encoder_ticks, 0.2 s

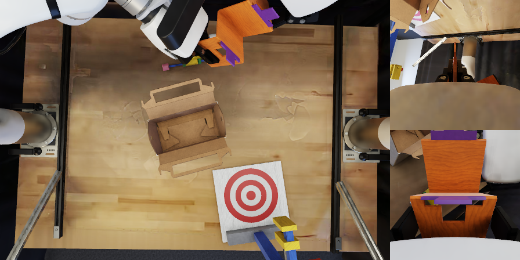R joints -6 -22 -27 57 28 48 62, 231 -92 376, -13 67 -73, 40 71 58, 89. L joints 6 -2 24 62 -64 51 87, 152 -16 318, -41 -71 -58, 90 -40 -14, 3. Camera -20 20 860, 3 0 -100, 2 -100 0
1982,1800,1739,2692,2362,2590,2751,89,2111,2021,2316,2756,1323,2627,3038,3

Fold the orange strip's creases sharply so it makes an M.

1979,1793,1739,2693,2356,2599,2754,89,2111,2021,2316,2756,1323,2627,3038,0
